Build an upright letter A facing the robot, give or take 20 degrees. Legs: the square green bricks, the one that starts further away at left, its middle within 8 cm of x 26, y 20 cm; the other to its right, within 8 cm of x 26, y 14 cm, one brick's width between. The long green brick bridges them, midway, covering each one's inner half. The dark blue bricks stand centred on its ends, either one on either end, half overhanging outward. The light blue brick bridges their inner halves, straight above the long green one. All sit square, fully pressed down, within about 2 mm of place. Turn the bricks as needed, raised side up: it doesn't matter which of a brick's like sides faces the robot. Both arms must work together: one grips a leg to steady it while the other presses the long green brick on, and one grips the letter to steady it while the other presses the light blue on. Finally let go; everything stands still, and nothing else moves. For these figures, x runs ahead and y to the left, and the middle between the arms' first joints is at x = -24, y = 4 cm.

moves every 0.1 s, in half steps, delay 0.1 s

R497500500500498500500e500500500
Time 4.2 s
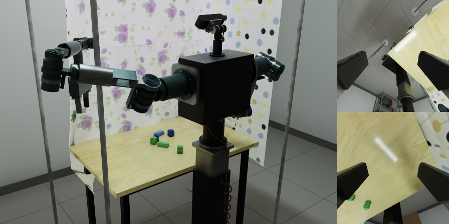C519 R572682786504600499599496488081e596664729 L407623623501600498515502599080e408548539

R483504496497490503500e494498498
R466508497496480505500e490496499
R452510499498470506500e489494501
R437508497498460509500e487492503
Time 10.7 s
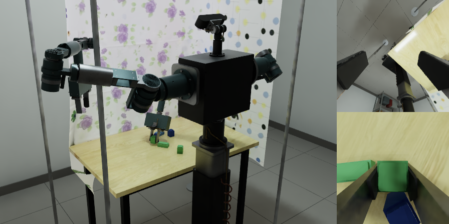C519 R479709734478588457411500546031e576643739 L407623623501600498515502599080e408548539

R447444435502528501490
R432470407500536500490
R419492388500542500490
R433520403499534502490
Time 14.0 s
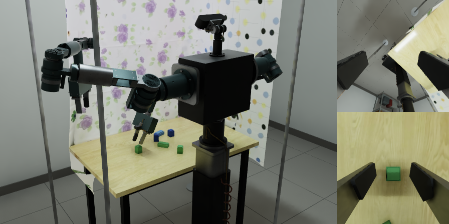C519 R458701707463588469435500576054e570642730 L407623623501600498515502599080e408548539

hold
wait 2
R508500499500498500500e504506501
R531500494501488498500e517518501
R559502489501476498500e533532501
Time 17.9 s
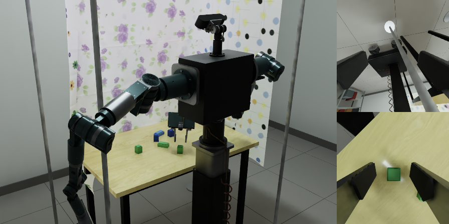C519 R519701703494592462401500515054e603665728 L434740540520594526453486587080e438591497

L585542451e533522486
L550524471498498499500e519512493
L519508490e508504496
hold
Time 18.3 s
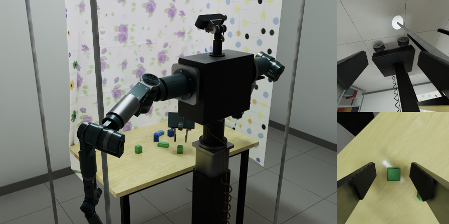C519 R519701703494592462401500515054e603665728 L447746533522594525452488587080e443595494

hold
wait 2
L503502503502502501500e501500498
L514504509505510504500e507506498
L526508516509524508500e515512494
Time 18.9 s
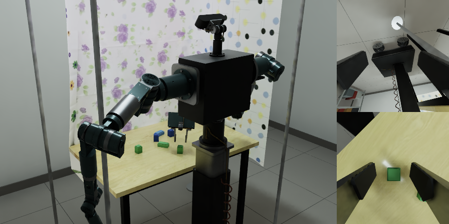C519 R519701703494592462401500515054e603665728 L447746534521594526455486588080e445596494

L539512528514534512500e525518492
L552514541518540515500e533524488
L560512555523548519500e540528489
L569508573528556523500e546532489
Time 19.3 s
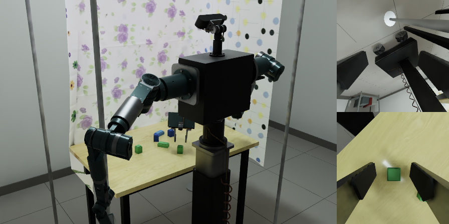C519 R519701703494592462401500515054e603665728 L457749542519593532487470595080e451600492

L572502591534558528500e549536491
L578492609538560532500e553538492
L580480623540560536500e559540495
L577464639546558541500e559540497
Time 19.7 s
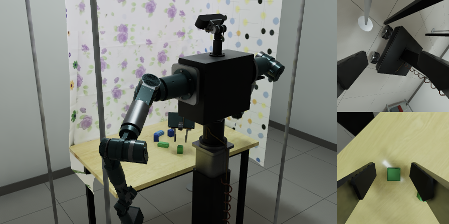C519 R519701703494592462401500515054e603665728 L473747565515586549541449576080e462608491

L579446649548556545500e558540502
L576432652548552548500e564540504
L570414657552546551500e560540509
L563400649552540553500e556538510
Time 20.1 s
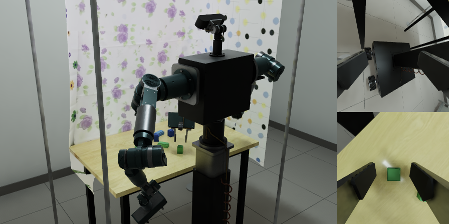C519 R519701703494592462401500515054e603665728 L490733598511567573583453530080e475616491

L556394635549532551500e552534512
L550392622546526548500e551532514
L538394604541520545500e545528514
L531404585535514539500e538522514
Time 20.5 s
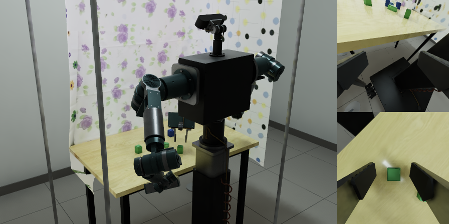C519 R519701703494592462401500515054e603665728 L501709625509542591599484498080e485623494

L524418565527510533500e529518511
L517438545521506522500e521512509
L508462528513502513500e513510506
L502488510503500505500e505504504
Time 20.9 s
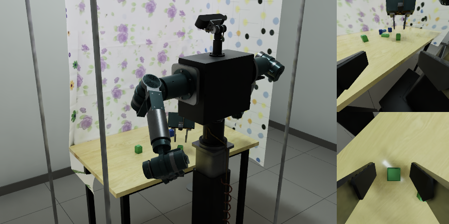C519 R519701703494592462401500515054e603665728 L504696635507528596600504492080e490626495

hold
hold
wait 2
L497500503503498500500e497506503
L491500514506496499500e499516507
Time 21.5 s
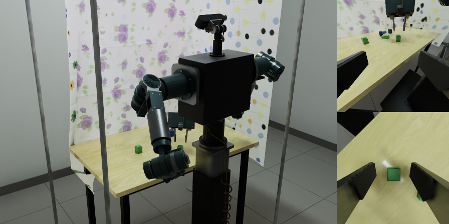C519 R519701703494592462401500515054e603665728 L504695636506527596600505493080e491627496

L483500527506492499500e506528515
L471500538510486501500e509538523
L462500549514480499500e510552532
L456502559514478499500e510560542
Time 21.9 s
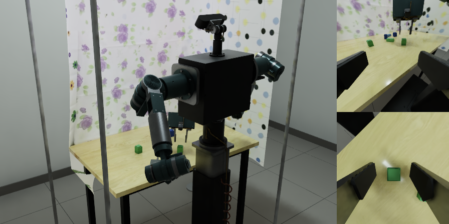C519 R519701703494592462401500515054e603665728 L498695643496520598600504504080e492635501

L448502569516474500500e509568552
L443504572516472500500e507572560
L440506575514470499500e506572568
L438508578511468496500e503572578
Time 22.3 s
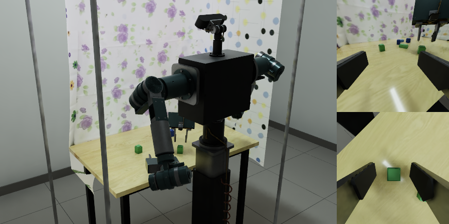C519 R519701703494592462401500515054e603665728 L485697658474509596597502525080e494649513

L440510578508470496500e498570584
L445514579504472498500e495566590
L452516580500472497500e493560593
L458516579498474496500e489554598
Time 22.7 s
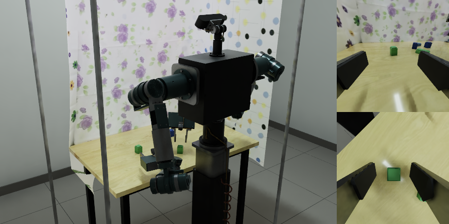C519 R519701703494592462401500515054e603665728 L473701674453508588588499547080e493663531

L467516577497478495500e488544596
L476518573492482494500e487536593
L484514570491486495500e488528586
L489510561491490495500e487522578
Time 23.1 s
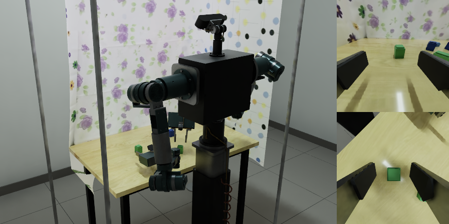C519 R519701703494592462401500515054e603665728 L467706689441516579580498560080e491671550

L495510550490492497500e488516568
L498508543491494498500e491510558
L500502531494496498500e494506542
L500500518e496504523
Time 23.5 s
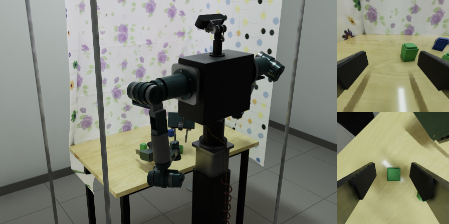C519 R519701703494592462401500515054e603665728 L467708697437522575577500564080e489674562

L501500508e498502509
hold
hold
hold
